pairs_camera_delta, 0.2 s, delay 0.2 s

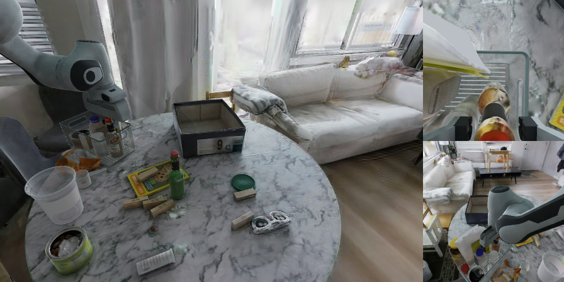R -383 -68 822, -4 83 56, 88 29 -38, 41. Camera 568, 3 -83 -56

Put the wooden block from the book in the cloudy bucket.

position x=+1 y=-32 z=-25 rotation rx=+0.0 ry=+0.3 rz=+0.2 grip=+1
